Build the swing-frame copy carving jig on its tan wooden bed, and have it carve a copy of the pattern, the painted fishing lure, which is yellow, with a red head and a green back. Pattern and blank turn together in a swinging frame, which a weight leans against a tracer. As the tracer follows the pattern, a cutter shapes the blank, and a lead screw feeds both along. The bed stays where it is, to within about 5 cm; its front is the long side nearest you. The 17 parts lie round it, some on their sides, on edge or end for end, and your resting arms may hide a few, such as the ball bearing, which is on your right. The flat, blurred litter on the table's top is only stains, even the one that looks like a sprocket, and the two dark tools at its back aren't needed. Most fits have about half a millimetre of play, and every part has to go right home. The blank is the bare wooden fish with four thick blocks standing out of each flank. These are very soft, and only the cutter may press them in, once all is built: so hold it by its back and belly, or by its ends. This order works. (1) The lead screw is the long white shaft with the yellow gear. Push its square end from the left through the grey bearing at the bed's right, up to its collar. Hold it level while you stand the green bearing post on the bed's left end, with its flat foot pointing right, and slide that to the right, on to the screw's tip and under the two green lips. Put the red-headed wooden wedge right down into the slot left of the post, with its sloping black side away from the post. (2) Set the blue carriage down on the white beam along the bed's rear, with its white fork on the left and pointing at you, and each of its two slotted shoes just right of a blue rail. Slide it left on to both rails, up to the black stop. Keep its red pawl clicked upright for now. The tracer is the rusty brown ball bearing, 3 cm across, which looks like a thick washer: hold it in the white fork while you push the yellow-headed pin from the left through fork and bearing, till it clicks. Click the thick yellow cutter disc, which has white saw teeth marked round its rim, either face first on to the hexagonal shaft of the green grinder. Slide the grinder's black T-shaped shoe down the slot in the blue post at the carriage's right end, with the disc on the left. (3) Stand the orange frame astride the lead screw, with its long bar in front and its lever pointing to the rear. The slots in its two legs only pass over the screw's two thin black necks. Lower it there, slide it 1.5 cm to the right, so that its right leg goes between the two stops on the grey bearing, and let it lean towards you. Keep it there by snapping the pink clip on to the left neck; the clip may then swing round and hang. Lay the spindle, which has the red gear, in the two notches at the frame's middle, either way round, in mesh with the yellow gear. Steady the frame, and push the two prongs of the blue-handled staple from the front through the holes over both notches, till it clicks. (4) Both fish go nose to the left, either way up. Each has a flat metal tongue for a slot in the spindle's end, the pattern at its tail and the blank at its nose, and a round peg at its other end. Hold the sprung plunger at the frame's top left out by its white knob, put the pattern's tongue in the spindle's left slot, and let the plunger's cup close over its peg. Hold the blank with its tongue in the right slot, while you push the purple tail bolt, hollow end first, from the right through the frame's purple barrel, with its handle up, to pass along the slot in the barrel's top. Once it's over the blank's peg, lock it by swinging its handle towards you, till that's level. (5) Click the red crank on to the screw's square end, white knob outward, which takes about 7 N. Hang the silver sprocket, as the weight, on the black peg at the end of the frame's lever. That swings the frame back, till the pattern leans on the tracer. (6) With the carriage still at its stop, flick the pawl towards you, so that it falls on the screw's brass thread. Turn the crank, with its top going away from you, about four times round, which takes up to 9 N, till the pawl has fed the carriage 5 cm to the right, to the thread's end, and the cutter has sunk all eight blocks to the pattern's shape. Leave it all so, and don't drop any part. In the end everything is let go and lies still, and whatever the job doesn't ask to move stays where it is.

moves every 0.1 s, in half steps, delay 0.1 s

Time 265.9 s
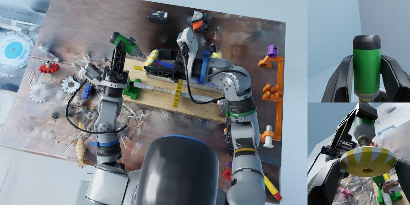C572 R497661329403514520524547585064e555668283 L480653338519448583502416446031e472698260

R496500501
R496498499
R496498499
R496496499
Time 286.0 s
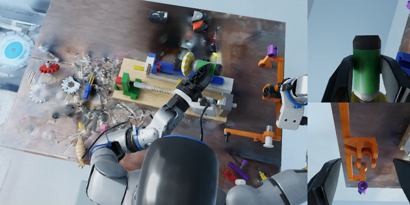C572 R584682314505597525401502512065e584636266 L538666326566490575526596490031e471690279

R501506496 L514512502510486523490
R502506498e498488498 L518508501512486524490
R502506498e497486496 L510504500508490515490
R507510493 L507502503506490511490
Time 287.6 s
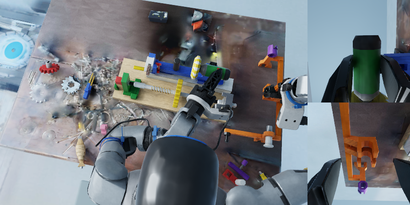C572 R584682314505596526401502511065e584634265 L543672326557502582497600500031e480688283

R503508493 L500488500
R503508495 L500488500
R503508495 L500488500
R503508495 L500488500
R503508493 L498492502
R503508493 L500496500
R501508496 L500496500
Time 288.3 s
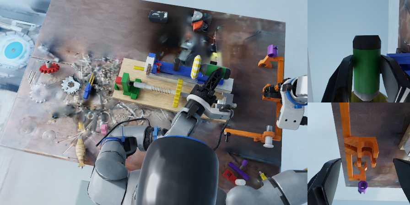C572 R584682314505596526401502511065e584634265 L543671326556500583498600501031e480688283

R503508495
R503508495
R503508495
R503508495
R505508495 L500504500
R503508495 L500508502
R505508495 L500512502502500498490
R503508495 L500518502502500498490
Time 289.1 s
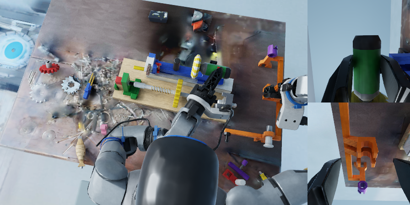C572 R584682314505596526401502511065e584634265 L543670326556498583499600503030e480688283

R505508495 L500520502
R503508495 L502516500
R503508495 L502512500
R503508495 L502508498
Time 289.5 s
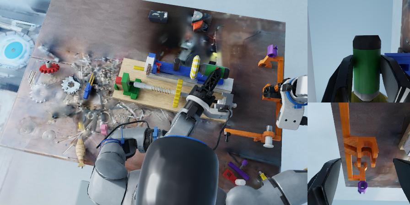C572 R584682314505596526401502512065e584634265 L543672326555496583500600504030e480689282

R503508495 L502506498
R503508495 L502506498
R503508495 L502506498
R503508495 L502506498
R503508495 L500506498
R503508495 L500506498
R503508495 L500506500
R503508495 L500504500
R503506495 L500504500
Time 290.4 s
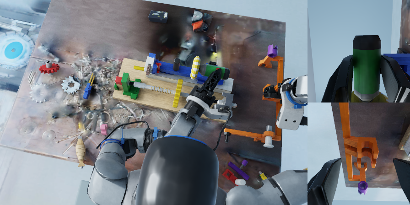C572 R584683314505597525401502512065e584634265 L543673326556497583500600504030e480689282

R502504498 L500504500
L500504500
L500504500
L500504500
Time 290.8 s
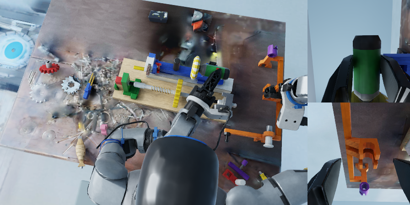C572 R585683314506597525401502513065e584634265 L543673326556497583500600504030e480689282

L500504500
L500504500
hold
hold
hold
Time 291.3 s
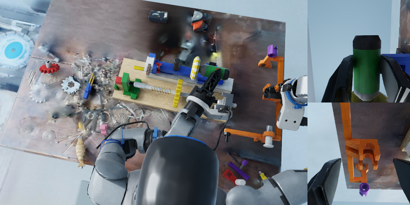C572 R585683314505597525401502513065e584634265 L543673326556497583500600503030e480689282

hold
L500502500
L500504498
L500504498
L502504498
L502504498
L502506500
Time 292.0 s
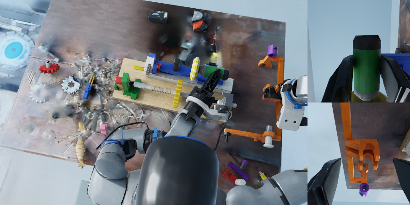C572 R585683314505597524401502513065e584634266 L543674326555497583500600503030e480689281

L502506500
L502506500
L500506498498500500490
L500506498
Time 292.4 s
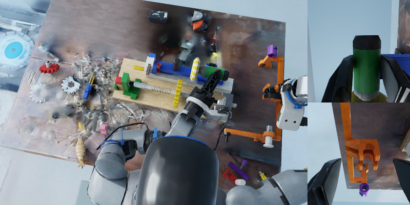C572 R585683314505597524401502513065e584634266 L543675326556497583500600503030e480690281

L500506498496500501490
L500506500
L500506500
L500506500
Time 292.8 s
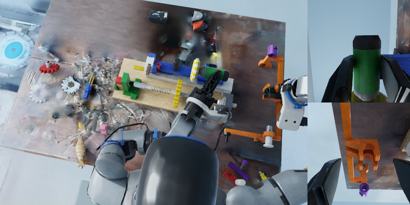C572 R585683314505597524401502513065e584634266 L544676326556498583500600502030e479690281

L500508500
L500512500502500500490
L500514500
L500514500504500499490
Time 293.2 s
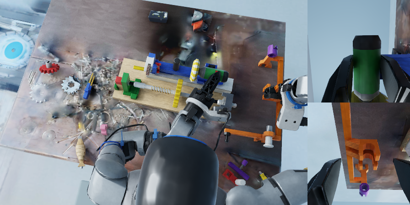C572 R585683314505597524401502513065e584634266 L543677326556498583500600503030e479690280

L500512498
L500514498
L500514500
L502512500
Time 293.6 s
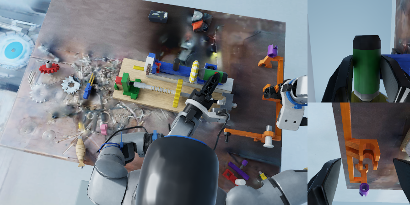C572 R585683314505597524401502513065e584634266 L543679326556496583500600504030e479691279

L502514500
L502514500496500501490
L500514500
L500508500
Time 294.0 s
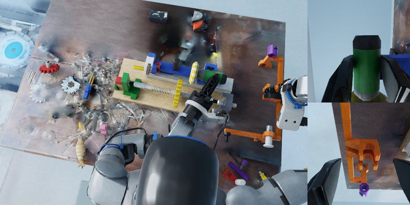C572 R585683314505597524401502513065e584634266 L543681326556496583501600504030e479692278

L500506498
L500506500
L500506500
L500506500
L500506500
L500506500
L500506500
L500506500
L500506500
L500506500
L500506500
L500506500
L500506500
L500504500
L500506500
L500506500
L500506500
L500506500
L500506500
L500504500
hold
L500504500
